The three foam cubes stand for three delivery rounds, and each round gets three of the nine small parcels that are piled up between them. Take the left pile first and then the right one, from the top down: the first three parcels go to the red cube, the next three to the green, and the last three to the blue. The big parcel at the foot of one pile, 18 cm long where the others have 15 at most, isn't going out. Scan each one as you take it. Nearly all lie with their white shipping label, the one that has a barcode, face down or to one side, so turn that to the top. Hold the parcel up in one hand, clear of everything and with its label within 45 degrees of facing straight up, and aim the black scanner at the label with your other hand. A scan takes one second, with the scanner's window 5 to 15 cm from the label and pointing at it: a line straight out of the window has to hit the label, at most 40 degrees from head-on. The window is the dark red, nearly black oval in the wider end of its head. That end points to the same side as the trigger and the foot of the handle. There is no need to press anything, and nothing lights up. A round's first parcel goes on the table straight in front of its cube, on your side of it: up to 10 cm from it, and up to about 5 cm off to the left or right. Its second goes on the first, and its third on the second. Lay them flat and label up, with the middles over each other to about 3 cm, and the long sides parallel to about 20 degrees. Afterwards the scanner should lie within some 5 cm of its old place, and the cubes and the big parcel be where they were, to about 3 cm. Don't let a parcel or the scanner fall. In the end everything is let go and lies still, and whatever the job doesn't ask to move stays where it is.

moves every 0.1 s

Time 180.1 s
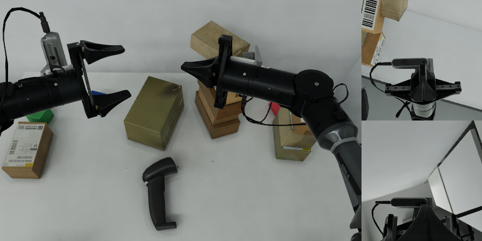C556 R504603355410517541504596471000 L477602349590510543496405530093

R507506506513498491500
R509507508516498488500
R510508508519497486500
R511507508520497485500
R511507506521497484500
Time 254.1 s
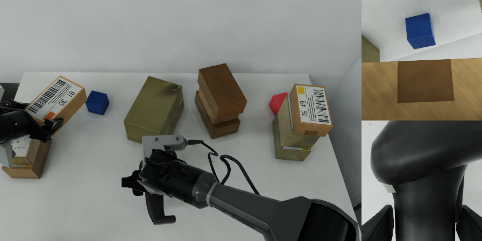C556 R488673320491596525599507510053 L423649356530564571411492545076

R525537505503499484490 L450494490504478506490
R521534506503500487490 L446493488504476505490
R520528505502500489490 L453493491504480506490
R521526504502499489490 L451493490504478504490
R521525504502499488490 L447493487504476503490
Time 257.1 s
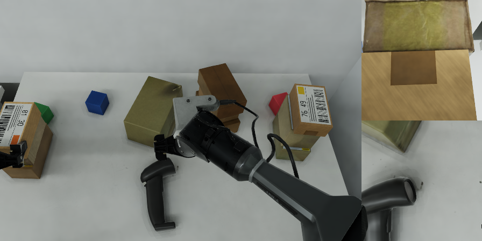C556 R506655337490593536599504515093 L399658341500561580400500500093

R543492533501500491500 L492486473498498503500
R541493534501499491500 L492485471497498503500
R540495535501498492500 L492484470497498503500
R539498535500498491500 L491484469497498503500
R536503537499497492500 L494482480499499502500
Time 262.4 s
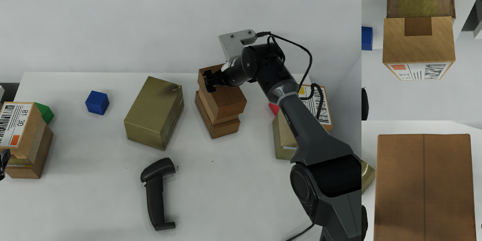C556 R533651386484587547595501531093 L399644328501560580400500501093

R500503501
R500502501
hold
hold
hold
hold
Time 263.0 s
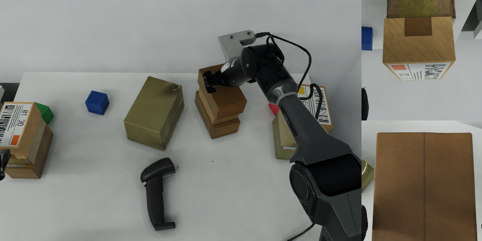C556 R533652387484587547595500532093 L399644328501560580400500501093

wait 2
R498507505501501501500 L505503508501502505500
R496516509 L510505516501504509500
R495519511 L519505525504507513500
R495520510 L525504529505508516500
R495513506 L520502524505506514500
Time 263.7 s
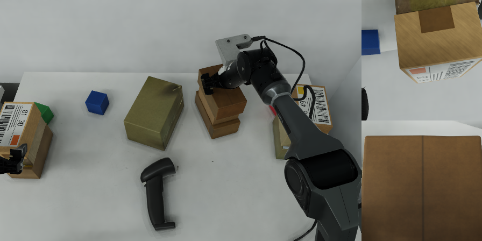C556 R532658390484587547595500532093 L406646334500559581401490508093

R495507505 L523498522507505513500
R495503505 L527497521508506514500
R495501505 L527496520508506514500
R495500503 L529493517510506514500
R496498501 L532491516511507515500
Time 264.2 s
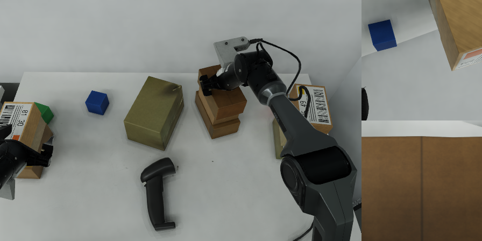C556 R532662392484587547595500531093 L418648342501552585405474517093

R496496500 L532490514511507515500
R496496500501501501460 L533488511513507516500
R496495499501501501460 L535486508514508516500
R496496499501501501460 L531485506514507515500
R497496500501501501460 L532482504516508517500
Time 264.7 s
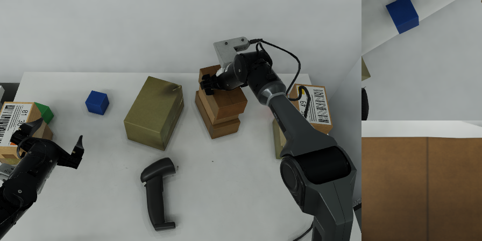C556 R531662392484587547595501531078 L436648346505542591413458524093

R499496500501501500460 L535479502518509519500
R499496500501500500460 L524479502515507516500
R500487499 L523476499516507517500
R501477499 L526475497518508519500
R496467496500501503490 L530473493521509521500
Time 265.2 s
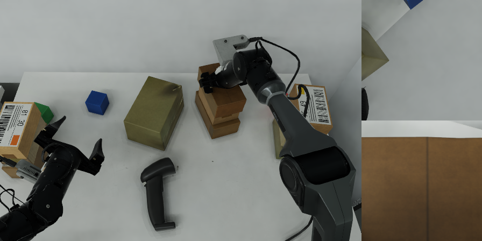C556 R530659392484587547595501530078 L448647344509532594424441527093

R491461492499502506490 L530471492522509522500
R480465487497504513490 L530468489523509522500
R470470483495506518490 L530466487524509521500
R462475481494507522490 L528465486524509519500
R458478481493507524490 L527464486524509516500
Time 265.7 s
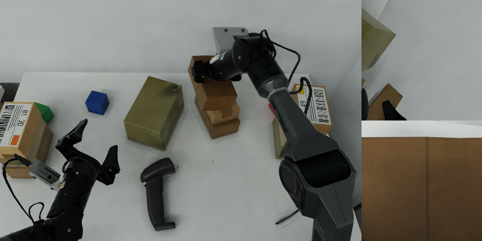C556 R521649388472585545596521521078 L459643339515517597443421523093

R457481481493506524490 L519468490520507512500
R457484481492506525490 L512471495516505508500
R458486482492506525490 L508474498514504506500
R457487484492507525490 L507476499513504505500
R455487485492505524490 L507476499512504505500
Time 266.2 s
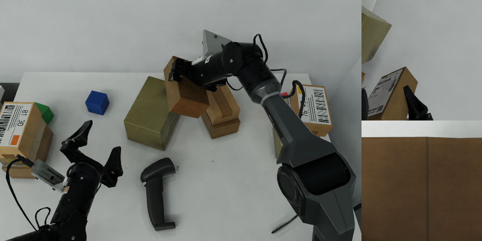C556 R504645381451578539586550507078 L462641338517512598447417519093

R454486485492504523490 L507476499512503505500
R463487488494503519490 L507479499510503504500
R463487488494502518490 L505483499508502502500
R461487487493501519490 L504488499505502501500
R460486487493500519490 L503492499503501500500
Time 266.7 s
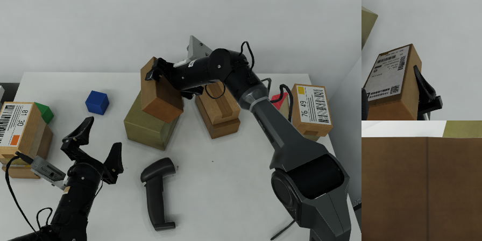C556 R490643377438570536575566499078 L463636337519505598451414514093

R457487486493500519490 L502495500
R459490487493500518490 L501496500
R463492488493500516490 L500497500
R469492489493500514490 L500498500
R480494494495500510490
